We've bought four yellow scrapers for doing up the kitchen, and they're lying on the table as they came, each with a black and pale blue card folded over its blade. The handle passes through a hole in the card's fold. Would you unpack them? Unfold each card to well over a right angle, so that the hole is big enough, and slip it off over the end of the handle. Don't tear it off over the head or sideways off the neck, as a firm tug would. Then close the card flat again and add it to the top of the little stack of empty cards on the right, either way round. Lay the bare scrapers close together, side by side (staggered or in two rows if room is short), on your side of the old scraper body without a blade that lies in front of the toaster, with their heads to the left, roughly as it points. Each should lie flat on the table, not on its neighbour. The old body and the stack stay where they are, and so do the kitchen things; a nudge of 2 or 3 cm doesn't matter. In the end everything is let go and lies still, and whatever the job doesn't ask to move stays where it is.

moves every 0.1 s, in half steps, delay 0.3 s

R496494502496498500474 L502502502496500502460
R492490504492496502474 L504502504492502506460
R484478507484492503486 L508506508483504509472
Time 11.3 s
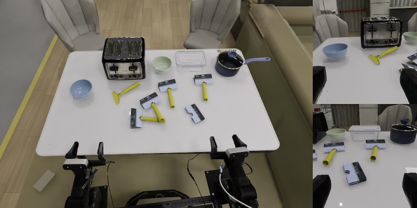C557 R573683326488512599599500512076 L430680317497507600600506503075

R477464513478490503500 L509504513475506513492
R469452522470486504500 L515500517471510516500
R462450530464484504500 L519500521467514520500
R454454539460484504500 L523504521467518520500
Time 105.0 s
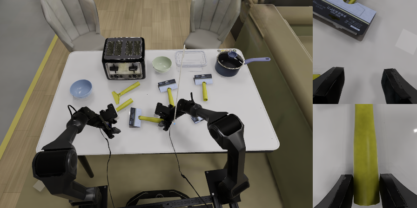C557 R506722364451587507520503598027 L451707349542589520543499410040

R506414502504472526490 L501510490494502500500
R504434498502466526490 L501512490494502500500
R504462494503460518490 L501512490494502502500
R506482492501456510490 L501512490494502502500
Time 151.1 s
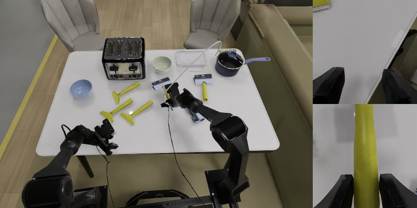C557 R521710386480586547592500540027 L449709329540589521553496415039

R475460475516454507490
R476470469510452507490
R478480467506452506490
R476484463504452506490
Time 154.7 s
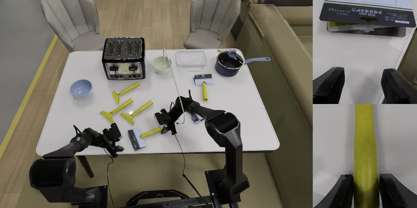C557 R507725352456588480462502592027 L455721330542589517546496411039

R495496484492498502490 L496494504
R495494482492498502490 L498494504
R495496482492498502490 L498494504
R495496482492498502490 L498494504
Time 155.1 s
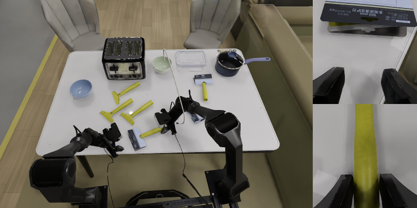C557 R507725352456588480462502592027 L455721330542589518546496411039

R495496480492498502490 L498494504
R497496478490498501490 L498494504
R497496478490496501490 L498494504
R497496478490496501490 L498496504
R495496478490496501490 L498498502
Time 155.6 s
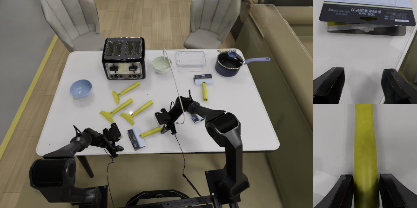C557 R507725353456588481462501593027 L455721330542589518546496411039

R497496478490496501490 L498498502
R497496478490496501490
R495496478490496501490
R495496478490496501490 L511498513502500500500
R497496478490496501490 L525498523504498500500
R497496478490496501490 L542500538
R497496478490496501490 L555504547504498500500
R495496478490496501490 L559500546
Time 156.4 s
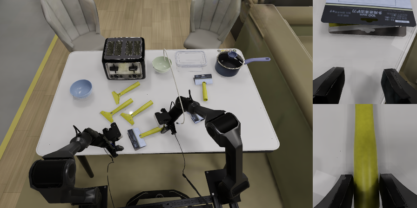C557 R507725353456588481462501593027 L455720332541589520545499411039

R495496478490496501490 L558496541504496498500
R497496478490496501490 L556486533504498494500
R497496478490498501490 L556476529506500492500
R497496478490498501490 L561468528507506488500
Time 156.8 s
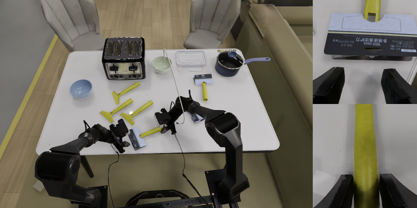C557 R507725353456588481462501593027 L464720338541589521545500411039

R497496478490496501490 L566464528507510486500
R497496478490496501490 L563472526507512486500
R493496476490496501490 L563476520505514484500
R490496473490496503490 L551482513505512486500
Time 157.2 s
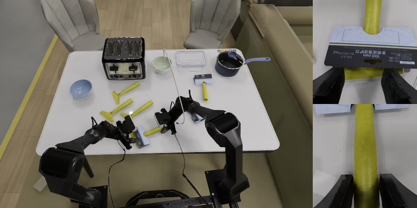C557 R507725353456588482463501593027 L472717342545587522543501410039

R491496475490496503490 L537484510505510488500
R491472477488496503490 L526488507504506492500
R489448477486498505490 L520490507502504492500
R489452477486498505490 L516492505502502494500
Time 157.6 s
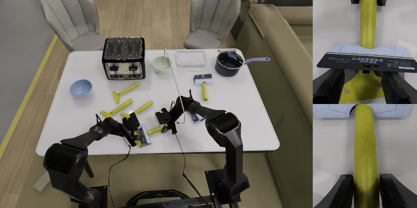C557 R507725353456588481462501593027 L480716344551583521537500407039

R491462481488498503490 L516492505502502494500
R495478484490498503490 L525488511504500494500
R495484484492498502490 L535484518504500494500
R499492490494498502490 L545480525506498492500
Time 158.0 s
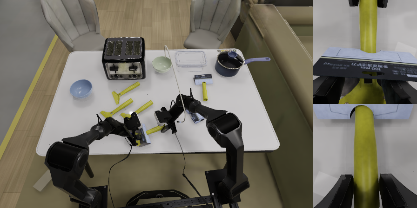C557 R506720353455587479462503593027 L481716344553582521537500407039

R500498496498500500490 L550478529506498492500
R498498496 L550476529506496492500
R496496494 L552476529504496492500
R495494488494500502490 L545476525504496492500
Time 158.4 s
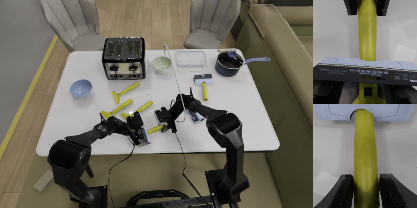C557 R507720353455587479462503592027 L486715346555581521536500407039

R495494486492500502490 L537476520504498494500
R495494484492500504490 L525478515504498494500
R495494484492500504490 L517480513504498496500
R495494484492498504490 L494486502
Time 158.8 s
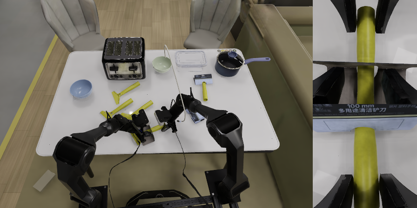C557 R507721354456588481462501593027 L492715349556580522537500407039

R493492486492498504490 L476490495504498502500
R493492486492500504490 L457498485502500504500
R493492486492500504490 L451498483502502506500
R493492486492500504490 L457498483502502504500
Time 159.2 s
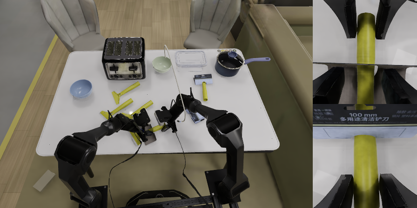C557 R507721354456588481462501593027 L492715349556580522537499407039

R493492486492500504490 L469504486502504504500
R493492486492500504490 L479508491
R493492486492500504490 L484510495502500502500
R495492486492498502490 L490508497
